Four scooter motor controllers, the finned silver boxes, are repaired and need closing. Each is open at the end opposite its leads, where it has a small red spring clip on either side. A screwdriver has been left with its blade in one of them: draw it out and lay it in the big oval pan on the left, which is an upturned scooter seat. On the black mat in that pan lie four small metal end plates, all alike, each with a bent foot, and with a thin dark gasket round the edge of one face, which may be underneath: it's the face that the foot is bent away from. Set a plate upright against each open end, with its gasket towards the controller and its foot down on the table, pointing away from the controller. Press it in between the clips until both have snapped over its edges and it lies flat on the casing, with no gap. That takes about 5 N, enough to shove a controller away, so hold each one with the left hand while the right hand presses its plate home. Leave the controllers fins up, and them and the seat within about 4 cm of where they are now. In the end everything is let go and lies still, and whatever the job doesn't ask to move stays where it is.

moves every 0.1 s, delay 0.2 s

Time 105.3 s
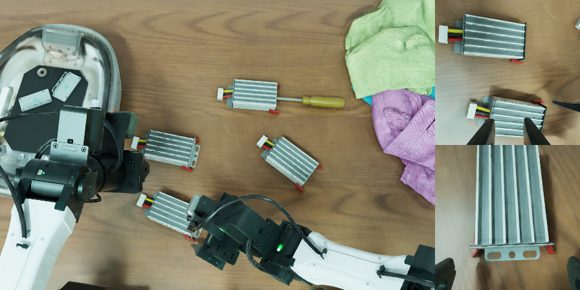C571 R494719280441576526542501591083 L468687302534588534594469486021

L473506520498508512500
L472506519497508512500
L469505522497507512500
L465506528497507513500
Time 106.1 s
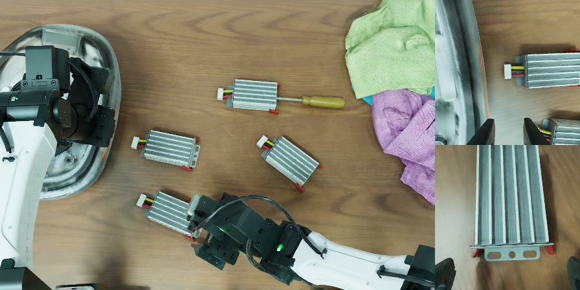C571 R494719280441576526542501591083 L451686321520593531596487476021

L471509518494507511500
L471508519494507510500
L469507521493507510500
L464507527493508511500
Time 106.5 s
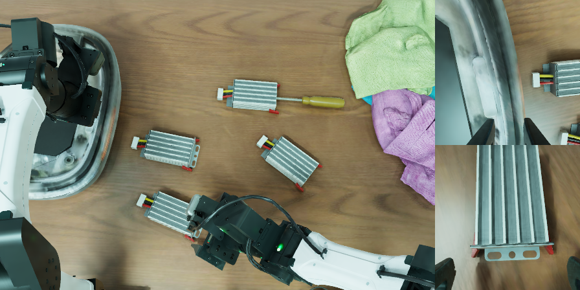C571 R494719280441576526542501591083 L443686330514595527595495470021

L471510518494507509500
L471510518493507509500
L469509520492507509500
L466510525492508509500
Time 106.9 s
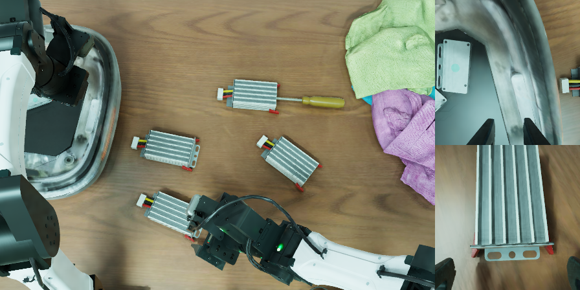C571 R495719280441576526542501591083 L435686339508597523594501465021

L470512518492507508500
L475516513491506507500
L480518509491505505500
L482520507491505504500
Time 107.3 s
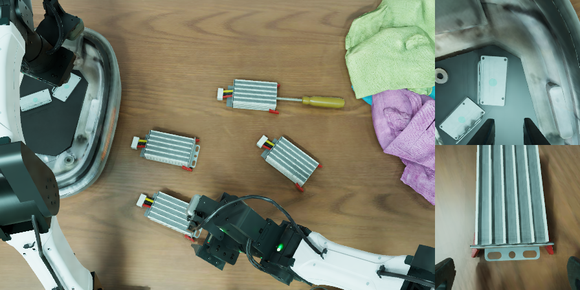C571 R495719280441576526542501591083 L427687348503598518591505459021

L483521504491504503500
L484519503492503503500
L486517502493503503500
L488516500493502503500
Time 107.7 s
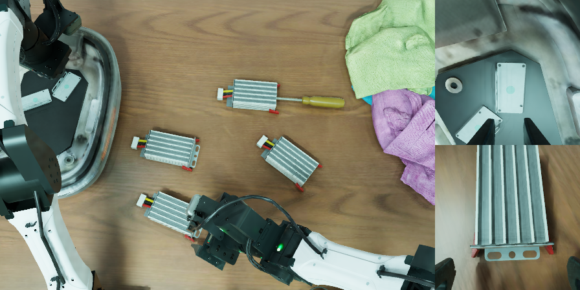C571 R495719280441576526542501591083 L423690352501599513589505455021

L489516499492502502500
L489515498493502502500
L489515499494502502500
L489513498494502502500
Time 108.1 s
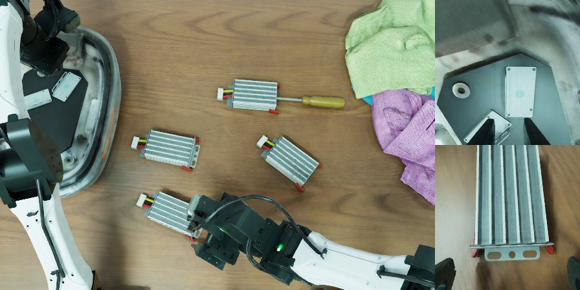C571 R495719280441576526542501591083 L421691354500599510588505454021

L491512497494501502500
L492513496494501502500
L493513494494500502500
L493513494495500501500
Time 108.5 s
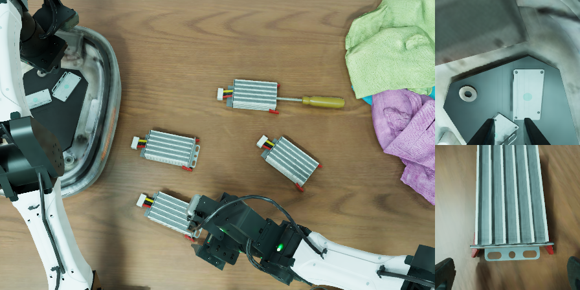C571 R495719280441576526542501591083 L420691355500600510588505452021

L494513494495500501500
L495513492494500501500
L495513493494501501500
L497511495495501500500
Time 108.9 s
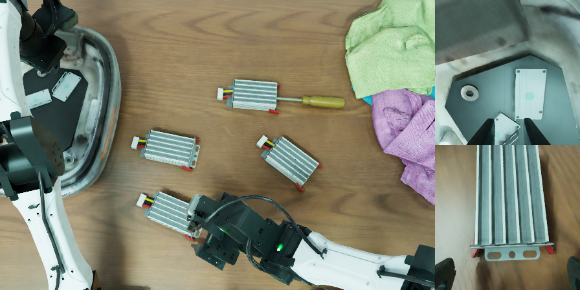C571 R495719280441576526542501591083 L419692355499600509588505453021

L498508497497500500500
hold
L500497500
L501497499
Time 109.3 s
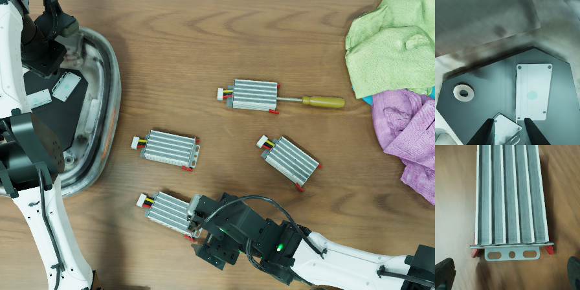C571 R495719280441576526542501591083 L418695354499600504588503452021

L501498499
L501498500
L501497499
L501495501
L501495501
L500495501
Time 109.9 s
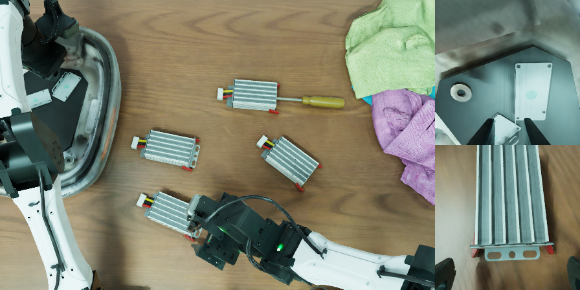C571 R495719280441576526542501591083 L418696353499600503588502452021

L500495501
L502501501
L503507502500500499500
L503506501
L504507502499500499500
L504511503
L504514503
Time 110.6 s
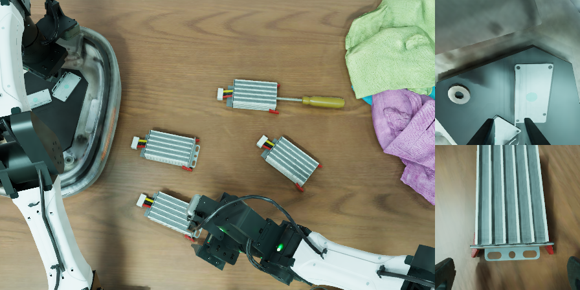C571 R495719280441576526542501591083 L418697353499600502588502452021

L505516502498500499500
L505516501497500498500
L505515502497500499500
L504515502
L504516502497499499500
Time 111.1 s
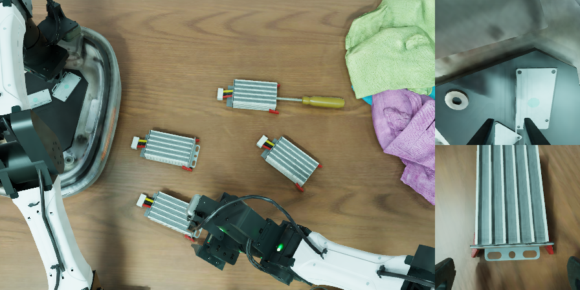C571 R495719280441576526542501591083 L418699353499600502588502452021

L503517502497499499500
L503517502497499498500
L503517502497500498500
L503516502497500499500
L504515502
L504514502
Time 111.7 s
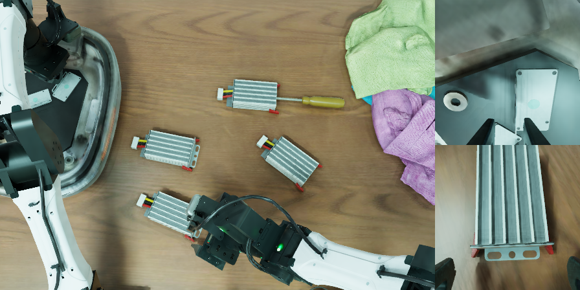C571 R495719280441576526542501591083 L418699353499600501588502452021

L503512502
L503507502
L503502502
L502499502
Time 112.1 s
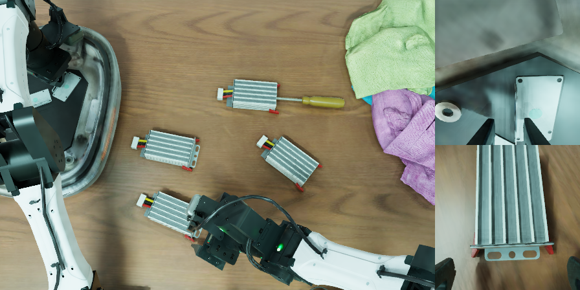C571 R495719280441576526542501591083 L418702353500600499588500453021

L502499502
L502499501
L502499501
hold
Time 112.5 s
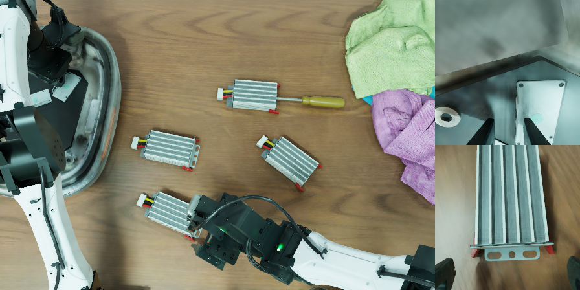C571 R495719280441576526542501591083 L418703353500600499588500453021

hold
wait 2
L500499500501500499491
L500499500501500499491
L500499499500500499487
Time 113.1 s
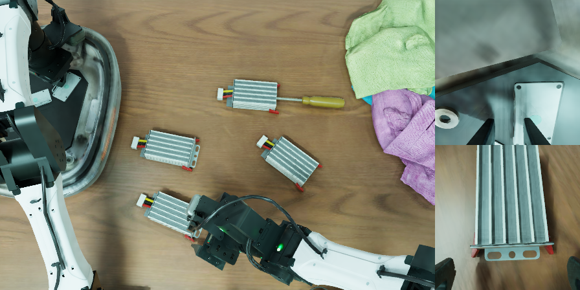C571 R495719280441576526542501591083 L419703354500600499588500453019

L500499497499500500489
L500499498499500500494
L499499498
hold
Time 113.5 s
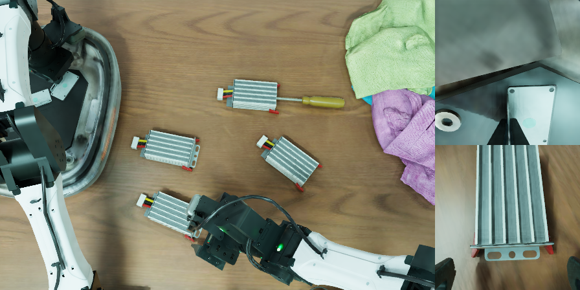C571 R495719280441576526542501591083 L419703354500600500588500453002

hold
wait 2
L499496500
L499493501
L499488501502500501499
